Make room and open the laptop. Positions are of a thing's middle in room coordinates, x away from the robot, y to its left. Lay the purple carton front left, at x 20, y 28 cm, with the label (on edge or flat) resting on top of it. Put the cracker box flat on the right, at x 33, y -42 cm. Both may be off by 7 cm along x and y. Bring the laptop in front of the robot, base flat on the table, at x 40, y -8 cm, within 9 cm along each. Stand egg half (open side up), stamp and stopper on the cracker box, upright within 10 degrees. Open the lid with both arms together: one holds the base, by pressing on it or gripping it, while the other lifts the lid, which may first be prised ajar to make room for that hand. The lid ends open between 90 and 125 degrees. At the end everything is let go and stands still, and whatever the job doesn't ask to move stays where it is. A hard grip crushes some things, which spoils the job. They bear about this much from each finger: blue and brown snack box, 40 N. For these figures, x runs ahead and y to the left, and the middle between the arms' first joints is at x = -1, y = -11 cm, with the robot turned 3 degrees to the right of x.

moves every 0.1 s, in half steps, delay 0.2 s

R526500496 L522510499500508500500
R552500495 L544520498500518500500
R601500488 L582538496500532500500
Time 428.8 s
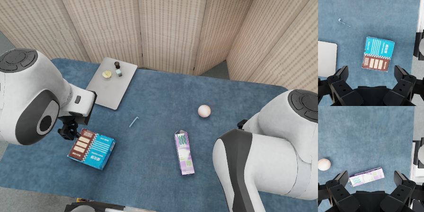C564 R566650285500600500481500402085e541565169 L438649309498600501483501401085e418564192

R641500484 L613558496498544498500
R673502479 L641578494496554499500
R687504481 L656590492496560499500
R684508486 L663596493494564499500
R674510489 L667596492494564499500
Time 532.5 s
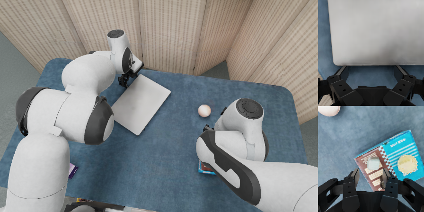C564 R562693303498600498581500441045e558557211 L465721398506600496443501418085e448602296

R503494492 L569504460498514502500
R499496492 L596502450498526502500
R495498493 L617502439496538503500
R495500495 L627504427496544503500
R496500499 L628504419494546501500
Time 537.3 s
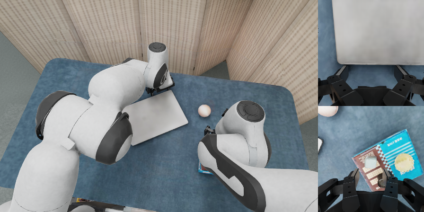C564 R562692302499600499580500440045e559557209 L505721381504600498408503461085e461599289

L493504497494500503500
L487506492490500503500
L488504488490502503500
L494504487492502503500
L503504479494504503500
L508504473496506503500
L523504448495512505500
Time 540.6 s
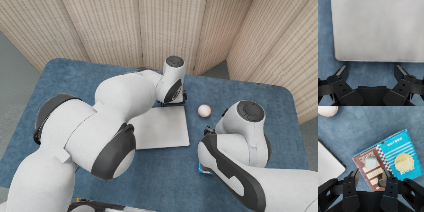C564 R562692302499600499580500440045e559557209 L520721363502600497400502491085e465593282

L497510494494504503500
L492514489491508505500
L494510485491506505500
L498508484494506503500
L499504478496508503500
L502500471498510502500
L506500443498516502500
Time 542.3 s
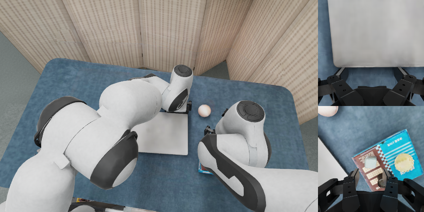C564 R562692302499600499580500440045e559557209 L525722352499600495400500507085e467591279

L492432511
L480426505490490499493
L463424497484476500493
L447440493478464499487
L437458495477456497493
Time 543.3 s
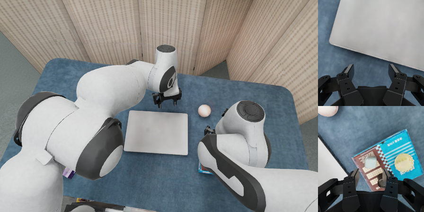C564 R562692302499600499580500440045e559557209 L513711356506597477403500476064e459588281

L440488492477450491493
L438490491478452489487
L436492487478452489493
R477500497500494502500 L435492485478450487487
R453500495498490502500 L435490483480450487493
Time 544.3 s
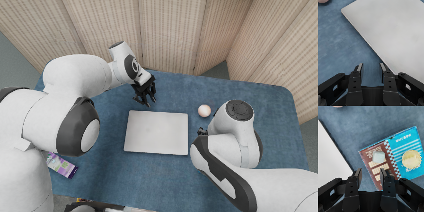C564 R555692301501600498585498447035e558557209 L493712360540585466435500424030e444587288

R390502481495482509494 L458480476490468487494
R388502482495482509494 L456482476490466487492
R388502482495480507493 L454482478492466487492
R391504483493480507494 L454484478492468487493
R391504483493480505493 L456484478494468487493
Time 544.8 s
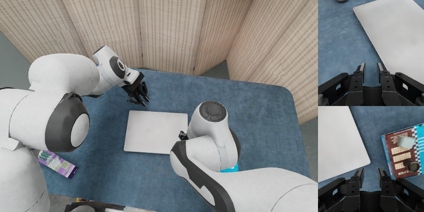C564 R537692299500600496591499459025e556557210 L486711361554579470452499412019e439585288

R391506487493480505493 L456484478496468486493
R394506493493478505495 L458484478498468486494
R394512497492478503494 L458486478500470486494
R395518499492476501494 L458488478502472488494
R395522501492476501494 L460490477502472488495
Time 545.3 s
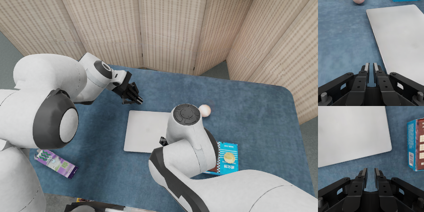C564 R518691295497600494596501471015e553557211 L479710362567571479473497404009e433584288

R395534501492478501494 L466496477503476492500
R397544501490478501494 L472502476503482493500
R401550500492478499494 L476506475503486495500e474482486
R418564506494482499500 L484502476504492497490
R435570509494486501500 L491500477504496499497
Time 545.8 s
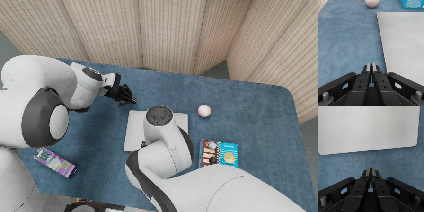C564 R501693293498600491599501484003e545557217 L473711362575565490489498401003e429583287

R449572511496490501500 L493496479
R462566516498492502490 L495496480
R468556515 L497496480505500503500
R472546514 L495496480505500503500
R478540513 L495494480
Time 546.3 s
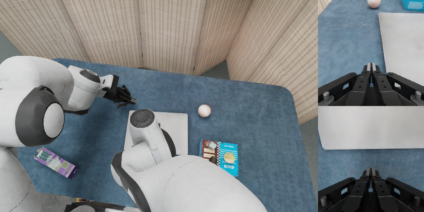C564 R492702292500599487600499492002e535560224 L472712362576564492492497400002e427583287

R480536513 L496492484
R482534513 L495490491
R484536512 L497494496
R484536512
R484532512
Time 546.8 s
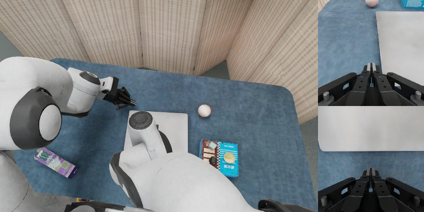C564 R491707292500599487600499492001e531561228 L472711359575565493492499400002e427581285

R486528514 L503504504
R486522514 L503506504
R486518514 L501506504
R486516514 L501506504
R486516512 L501506504
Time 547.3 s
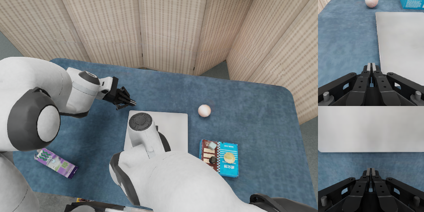C564 R490709292500599486600499493001e529562229 L472711359575565493492499400002e427580285

R490516512 L501506504
R491514507 L501506504
R495508505 L501506504
L501506504
L501504504
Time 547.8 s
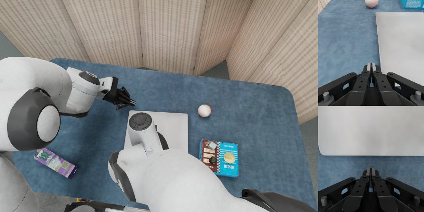C564 R489711293498599487600501493001e527563231 L472711359575565493492499400002e427580285

R504494499 L501504504
R504494499 L501502506
R504494497 L501500506
R501494496 L501500506
R501494496
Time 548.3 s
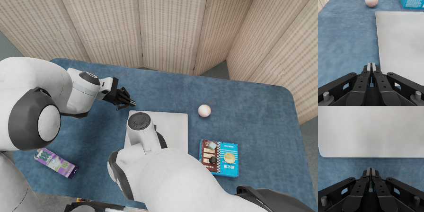C564 R488712294499599487600500493001e526564231 L472711359575565493492499400002e427581285

R499494494
R501494494
R501494496
R501494496
R503496495
R503498493
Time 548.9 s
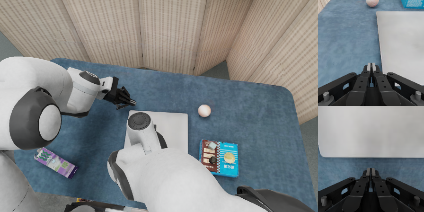C564 R488712294499599488600500493001e526564231 L472711359575565493492499400002e427581285

R505500493
R505500493
R503500495
hold
hold
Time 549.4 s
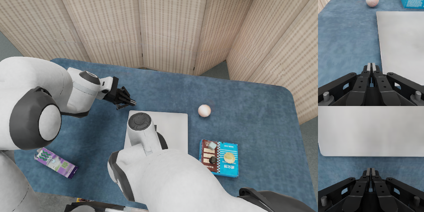C564 R488711293498599488600501493001e527563231 L472711359575565493492499400002e427581285

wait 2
R503508504 L506502497
R505516507500502498499 L510506497502502498499
R505524507 L510514497
R505534507 L508524497
R503538510 L506528497
R502542512 L504528497
R500542516 L502524500
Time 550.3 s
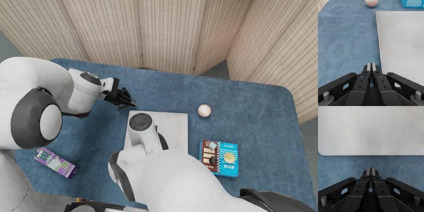C564 R489712293498599487600501492001e527563231 L472713359576565493491499400002e427582286

R500538516 L502518502
R497534519 L500512502
R495530519 L501508504
R495526521 L501506504
R493524521 L501506506
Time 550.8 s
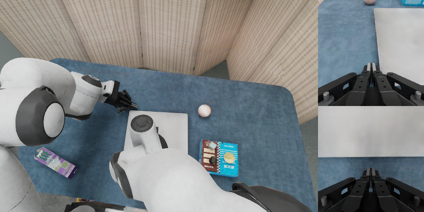C564 R490715292499599487600500492001e525564232 L473716357576564492491499400002e427583288

R493524521 L501506506
R493524521 L501506504
R493524521 L501506504
R495522519 L501504504
R496518515
R497510508
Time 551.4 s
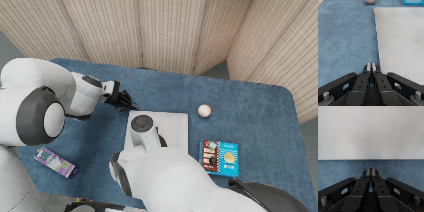C564 R490716294499599487600500492001e524565234 L473717357576564493491500400002e427584288

R498502502
R498494500
R500490498
R499490496
R501492496
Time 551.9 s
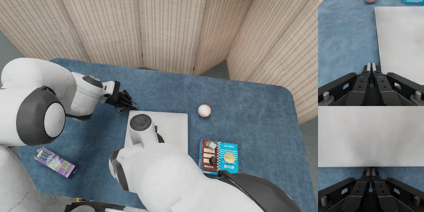C564 R489719296500599487600499492001e521567237 L473717358576565493491500400002e427584288

R501492496
R501492494
R501492494
R501492494
R503494493
R505496491
R505500491
R505500493
R503500495
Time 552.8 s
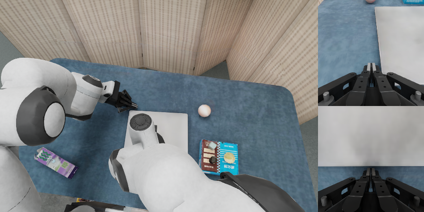C564 R489718296499599488600500492001e522567236 L473717358576565493491500400002e427584288

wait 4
R499504506 L499500494
R499510508 L499500490
R500510514 L500502486
R501510520 L499502480
R500510526 L499502476
R498510531 L496500470
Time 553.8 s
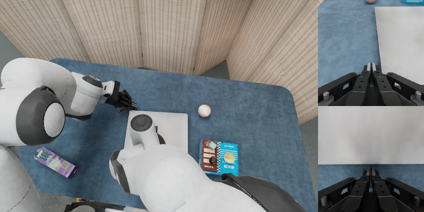C564 R490718295499599487600500492001e522566236 L473717358576565493491500400002e427584288

R497510539 L496500474
R498512543 L497496478
R499514547 L497496478
R500516555 L497496478
R500516555 L497496478
